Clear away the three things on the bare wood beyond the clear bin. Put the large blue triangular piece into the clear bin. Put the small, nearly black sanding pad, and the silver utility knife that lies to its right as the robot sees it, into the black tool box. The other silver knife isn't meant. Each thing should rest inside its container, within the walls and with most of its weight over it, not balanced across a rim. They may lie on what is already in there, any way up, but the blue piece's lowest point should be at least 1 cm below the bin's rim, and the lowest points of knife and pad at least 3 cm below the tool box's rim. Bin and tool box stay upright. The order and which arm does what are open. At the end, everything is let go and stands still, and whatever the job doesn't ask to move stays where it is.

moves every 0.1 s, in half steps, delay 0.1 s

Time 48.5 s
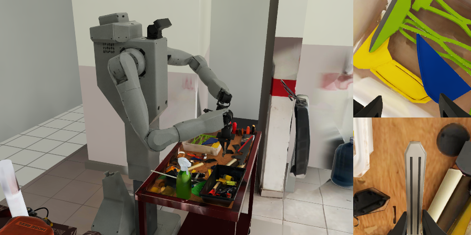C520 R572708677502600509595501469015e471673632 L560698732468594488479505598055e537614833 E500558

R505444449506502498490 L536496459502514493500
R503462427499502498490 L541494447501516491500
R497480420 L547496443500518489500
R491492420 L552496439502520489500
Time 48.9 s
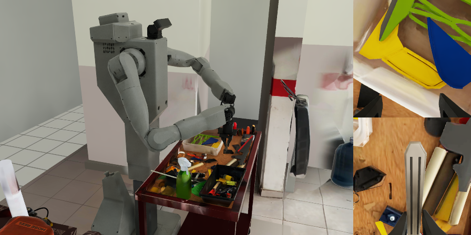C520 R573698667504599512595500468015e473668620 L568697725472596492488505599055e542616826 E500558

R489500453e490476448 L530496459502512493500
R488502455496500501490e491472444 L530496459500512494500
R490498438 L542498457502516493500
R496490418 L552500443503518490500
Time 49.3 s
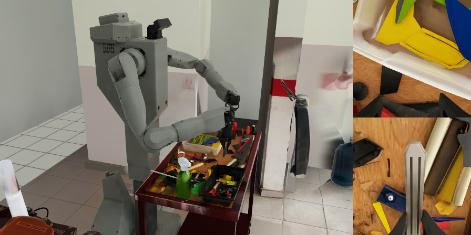C520 R569699656502599511595502469015e469664611 L576697717477597496499504600055e549618817 E500558

R497492444e489472453 L532496452501514491500
R492500448496500501490e488468449 L521512465501516491500
R490496436 L518534472503520490500
R492492420 L521546471505522490500
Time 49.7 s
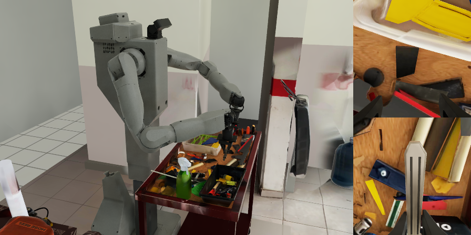C520 R568698644501600510595502469015e467660602 L584698709484599500511502599055e553620807 E500558

R495494446e487470458 L508526476502514495500
R492500448496502501490e487464453 L497520486
R490498436 L496524499
R494492419 L492528503
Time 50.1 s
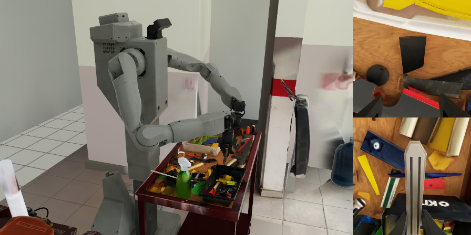C520 R566698633501600508595502469015e463655594 L586703705488599502519500598055e555622802 E500558

R497494444 L492522503
R491500446496502501490e488464460 L491514499
R489500440e486456454 L495510498
R489492423496500501490 L496512499
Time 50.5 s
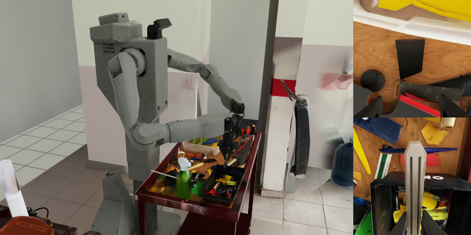C520 R564698623500600508595502468015e460651588 L586707706488599502519500598055e554623802 E500558

R503484433494504496490 L496510499
R500490441 L494506500
R491500439e486464467 L496504499
R488500430499500503490e484456461 L496502499
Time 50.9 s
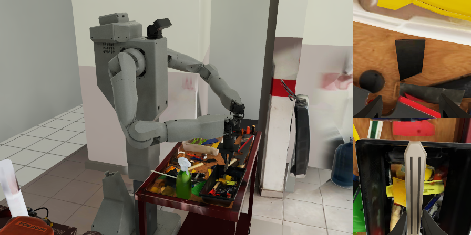C520 R564696610502600506595500467015e457645582 L586708706488599502518500598055e554624801 E500558

R493492439 L496502499
R500490434495502498490 L496502499
R496500436 L496502499
R490508436498500501490
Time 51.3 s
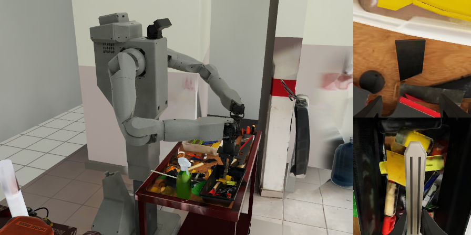C520 R562696598501600504595501468015e455640577 L586708706488599502519500598055e554624801 E500558

R488528438e488478483
R491548446e490486489
R492538465
R498534484
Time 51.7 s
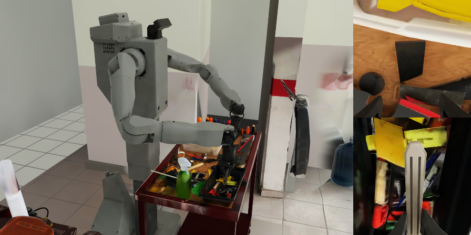C520 R560702587500600503594501467015e453638575 L585708706488599503519500598055e554624801 E500558

R501540497
R501542502
R498540505
R498532505
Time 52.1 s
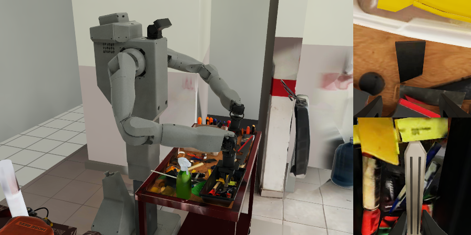C520 R560709585501600502594500467015e453640576 L585708706488599503519500598055e554624801 E500558

R501524504
R501520504
R500516506
R499516504
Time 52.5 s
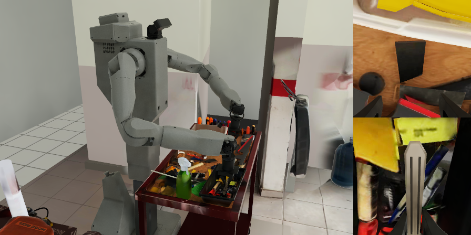C520 R560713586500600503594500467015e453641577 L585708706488599503519500598055e554624801 E500558

R499516504
R501518504
R501516504
R501510504
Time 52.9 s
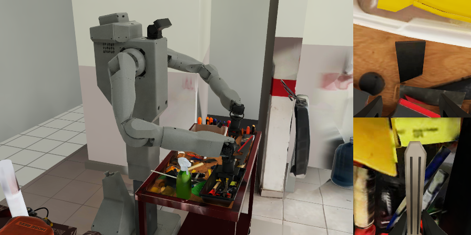C520 R560715585501600503594500467015e453642578 L585708706488599503519500598055e554624801 E500558

R499504504
R499502504
R499504503
hold
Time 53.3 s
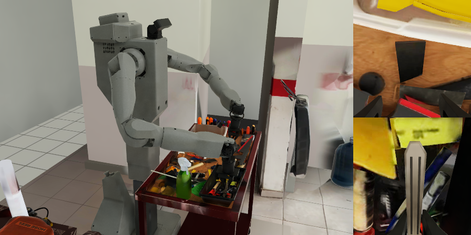C520 R560716586501600503594500467015e453642578 L585708706488599503519500598055e554624801 E500558

hold
hold
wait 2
R501498502498500501518 L494522500
R500498500498500501518 L488544502497498499500
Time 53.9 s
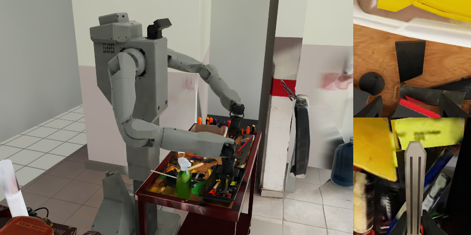C520 R560717586501600503594500467016e453643579 L586709705488599502519500598055e554625801 E500558

R500498500500500500515 L482558504
L481562507
R499468498 L490552502
R500438500 L493542498
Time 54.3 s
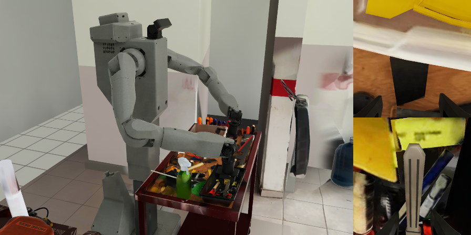C520 R560716586500600503595500467031e453642578 L583720706488599501519501598055e552628801 E500558

R499420498 L496528499
R503412486 L498518501
R501416485 L498514501e489516500
R493424479 L500508500e489516500
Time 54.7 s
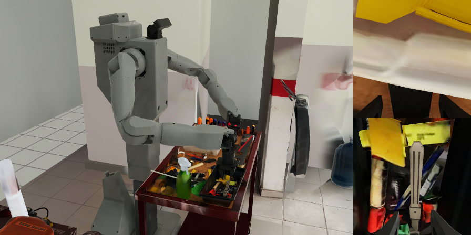C520 R560703587500600503595501468031e452638575 L582725706488599501518501598055e551631799 E500558

R485426476 L494510502
R480426469 L495508504
R487450475e488456472
R483456472e483452472 L502502499
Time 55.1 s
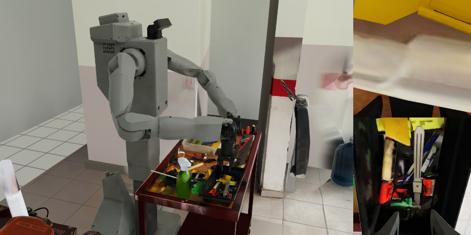C520 R557690583500600503595501468031e449632570 L582727706488599501518501598055e550633799 E500558

R476446462 L502502499
R469434454 L500504500
R478454463 L501504502
R479456465
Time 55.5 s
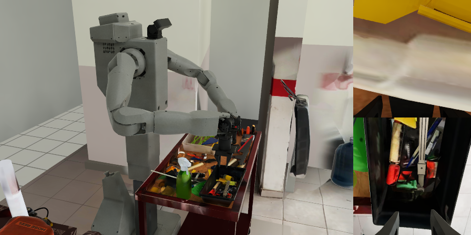C520 R553681577500600502594500467031e445624566 L582727706488599501518501598056e550634799 E500558

R473450465e472452476
R466448464e468446475
R479450459
R485456465
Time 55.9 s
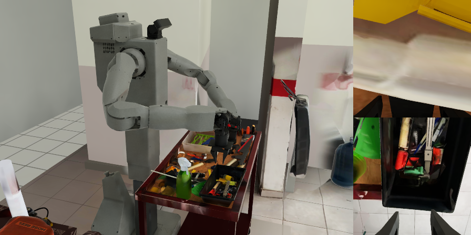C520 R548674573500600503595501468031e440617562 L582727706488599501518501598056e550634799 E500558

R482466474
R482472481
R484476485
R486478484e488468490
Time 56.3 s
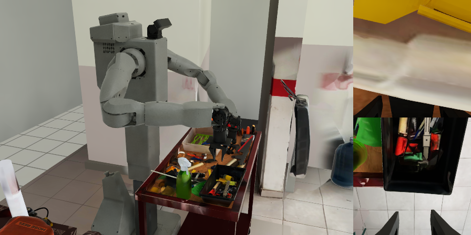C520 R545668568500600502595500468031e437613560 L582727706488599501518501598056e550634799 E500558

R491478486e490466491
R496472482
R498472484
R493482488
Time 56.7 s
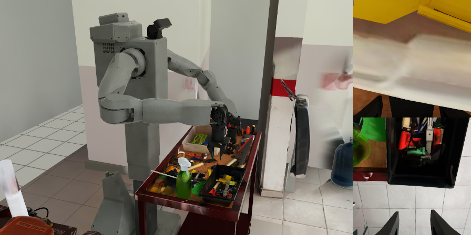C520 R543665566500600502595501467031e435609559 L582727706488599501518501598056e550634799 E500558

R492484490
R495486493
R499490496
R499494498e499484496
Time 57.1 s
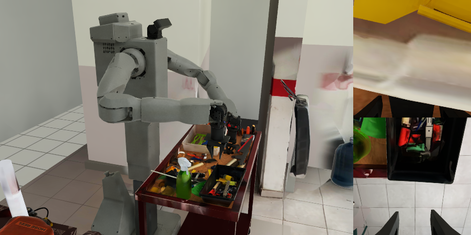C520 R543664564500600502595500467031e434608559 L582727706488599501518501598056e550634799 E500558

R497494499e499484496
R502488493
R502492495
R496504499
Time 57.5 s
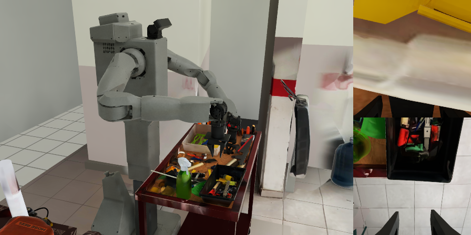C520 R543661564501600503595500467031e434607558 L582727706488599501518501598056e550634799 E500558

R497506503
hold
hold
hold
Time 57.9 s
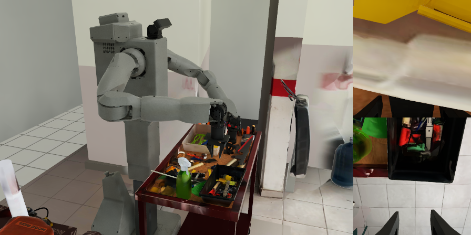C520 R542663564500600502595501467031e434607558 L582727706488599501518501598056e550634799 E500558

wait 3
L501502502500500500495
L501502502500500500495
L501502502500500500492
L500502500497498499492
L498502501500498500492
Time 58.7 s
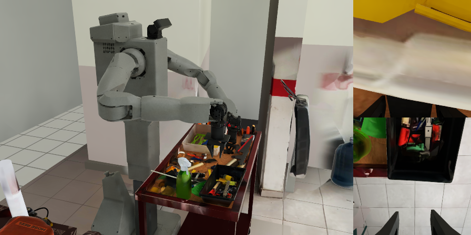C520 R543663564500600502595500468031e434607558 L582727706488599502519500598047e550634799 E500558

L497502499500498500492
L496502499498500501492
L494500502500500500492
L496498501500500500492
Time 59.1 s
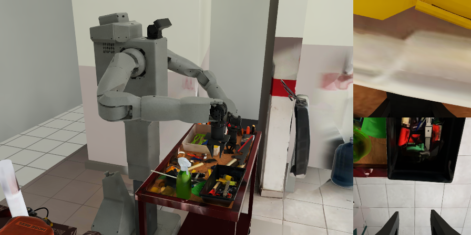C520 R543663564500600502595500468031e434607558 L583727706489599501518501598034e550634799 E500558

L496500501501500502492
L494500502501500502495
L496500501500500500495
L496494501500500500506
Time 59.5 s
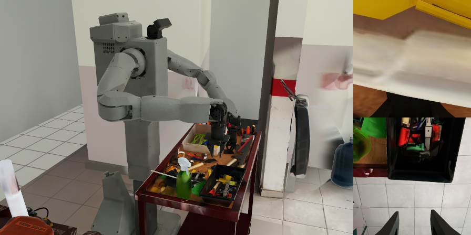C520 R543663564500600502595500468031e434607558 L583727706489599501519501598033e550634799 E500558

L496486501
L496482501
L501476504
L507478502
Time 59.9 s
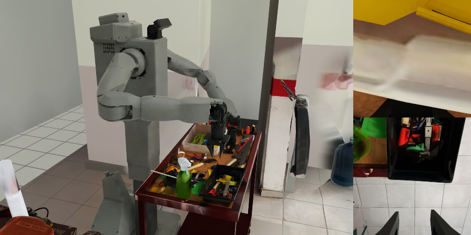C520 R543663564500600502595500468031e434607558 L581727706489599501519501598033e550634799 E500558

L507484502
L507488502
L507488502
L507488502
L506488500
L506492500
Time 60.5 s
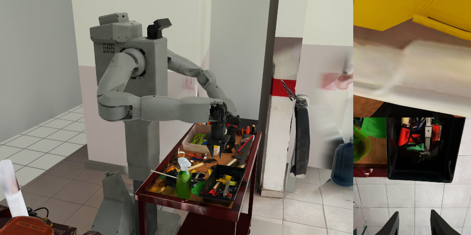C520 R543663564500600502595500468031e434607558 L581726707488599502519501598033e549633800 E500558

L506494498
L502494499
L502496499
hold
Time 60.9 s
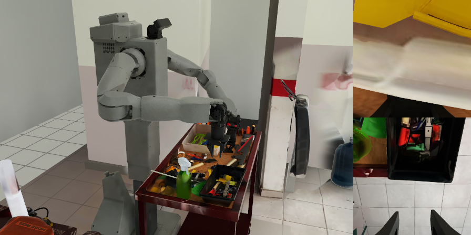C520 R543663564500600502595500468031e434607558 L581726707489599502519501598033e550633800 E500558

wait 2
L506468498
L515438495
L528406490
L536390489
L523396464498490501500
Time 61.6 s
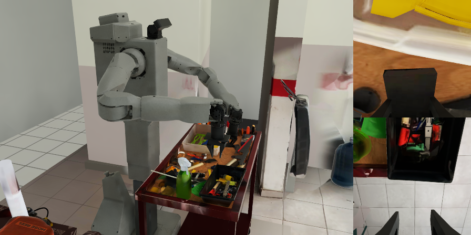C520 R543663564500600502595500468031e434607558 L584713706488599502518500598033e552629800 E500558

L513408440497480503500
L494446424495476504500
L480478416496476506500e519498446
L477496425496478506500e516502450
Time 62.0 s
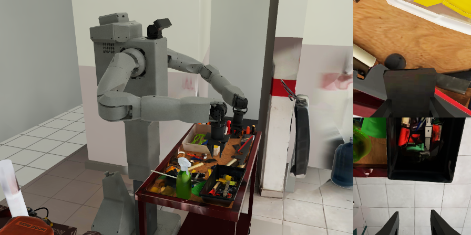C520 R543663564500600502595500468031e434607558 L587696695486599498503503600033e556624796 E500558

L481500428498478505500
L480498426498476505500
L481498428496478506500
L474500427496478506500
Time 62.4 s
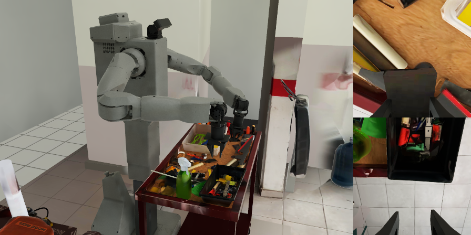C520 R543663564500600502595500468031e434607558 L584695681484598493485505599033e558625786 E500558

L474502427498476507500
L476502428498478505500
L476500426496478506500
L475500424496476506500
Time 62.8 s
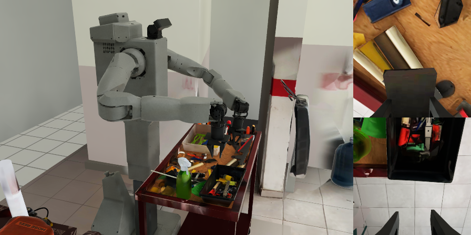C520 R543663564500600502595500468031e434607558 L580695667482598488468506594033e559629777 E500558

L477502430496476506500e501508451
L474500427496478508500e499506449
L476498428498476507500
L478496427498476505500
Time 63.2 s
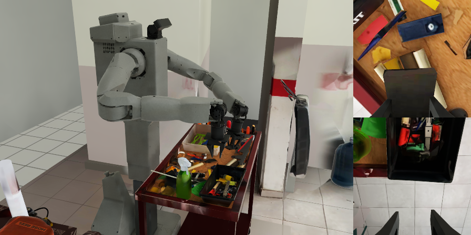C520 R543663564500600502595500468031e434607558 L576696654480596482450506587033e558631768 E500558

L475496424496478506500
L473500425496476506500
L473504431498478505500
L471504430496478508500
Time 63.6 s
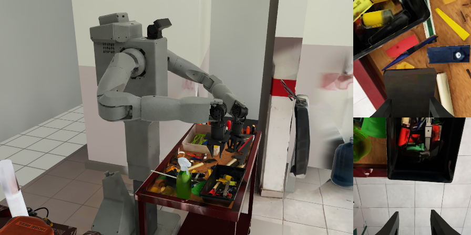C520 R543663564500600502595500468031e434607558 L574693640481595476435506576033e557634758 E500558

L473500425496476508500
L474500428496476506500
L470502428498478505500
L469502426498476507500
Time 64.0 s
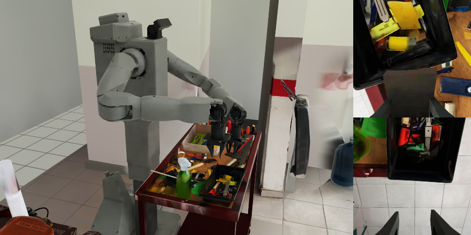C520 R543663564500600502595500468031e434607558 L571693626483594470423506563033e553638748 E500558

L472502427496478506500
L471518430496480506500
L473538435498480507500e465522444
L475538454500484506500e472516459
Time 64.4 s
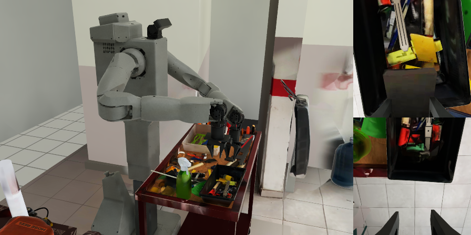C520 R543663564500600502595500468031e434607558 L568694613485592465413504549033e548641737 E500558

L478540474499492504500
L488544483
L492544490500496500500
L492540496
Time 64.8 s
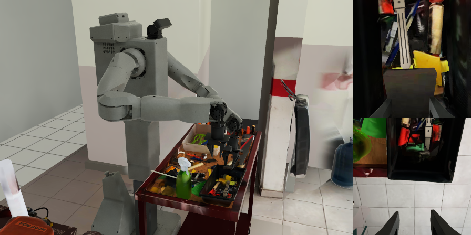C520 R543663564500600502595500468031e434607558 L566702608486592464410503543033e544644732 E500558

L490532497
L492524494
L492518494
L493516498
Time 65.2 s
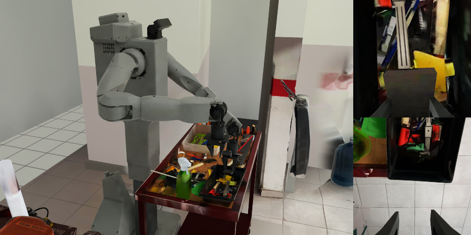C520 R543663564500600502595500468031e434607558 L566707607486592464409502542033e542646731 E500558

L493518498
L493518498
L492518496
L490516497
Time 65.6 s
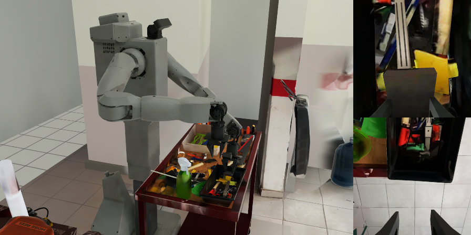C520 R543663564500600502595500468031e434607558 L566710607486592464409502542033e541647730 E500558

L492510496
L493506498
L495502498
L495502498
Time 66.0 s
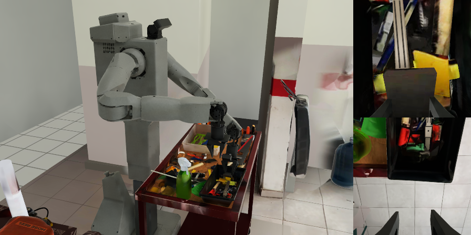C520 R543663564500600502595500468031e434607558 L565712607485592464409502542033e540648730 E500558

L495502498
L493502498
L495502498
L496502499
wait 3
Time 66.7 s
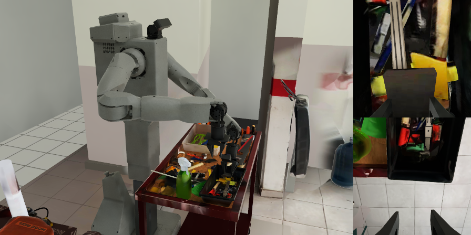C520 R543663564500600502595500468031e434607558 L565712607485592464409502542033e540648729 E500558

L500498500500500500518
L500498500500500500518
L500498500500500500511
hold
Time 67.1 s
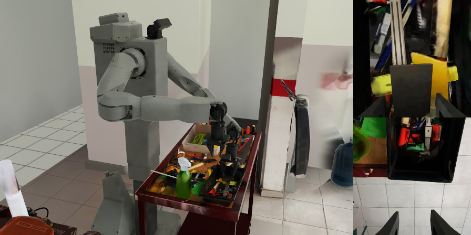C520 R543663564500600502595500468031e434607558 L565712607485592464409502542049e540648729 E500558

hold
hold
L500470500
L500440500
L497410503
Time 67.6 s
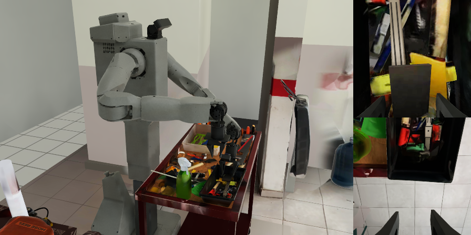C520 R543663564500600502595500468031e434607558 L563711607485592464409501542049e541647730 E500558

L500392506
L482392515
L458402526
L466444518
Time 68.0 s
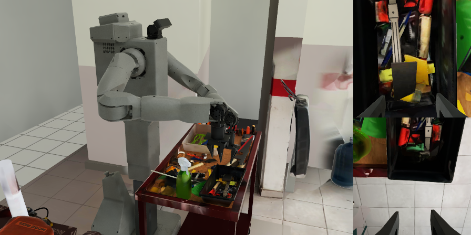C520 R543663564500600502595500468031e434607558 L560691608486592464409503542049e545643734 E500558

L491484510
L508502506
L506502504
L504500505
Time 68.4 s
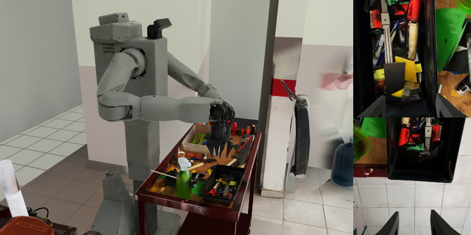C520 R543663564500600502595500468031e434607558 L556686610486592463410503543049e547642737 E500558

L504500505
L503500503
hold
hold
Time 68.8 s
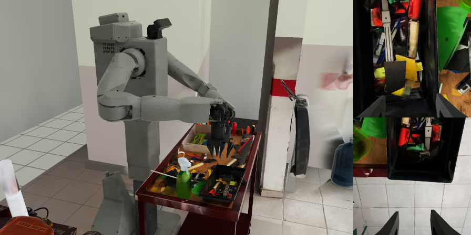C520 R543663564500600502595500468031e434607558 L557686610486592464410503543049e547642737 E500558

hold
hold
hold
hold
